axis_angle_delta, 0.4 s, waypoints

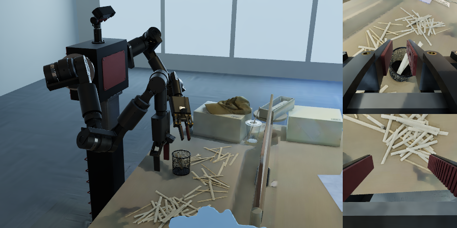R 446 -434 181, 0 2 -100, -1 -100 -2, 86. L 439 -115 173, 40 -69 -61, -79 -59 14, 24. Camera 943 -1675 885, -32 88 -34, 94 35 0

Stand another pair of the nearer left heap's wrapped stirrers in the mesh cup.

right position: 0.0 0.0 0.0
left position: 2.4 5.1 4.0; rotation: 0.09 0.50 0.86 16.0; gripper: 2.6
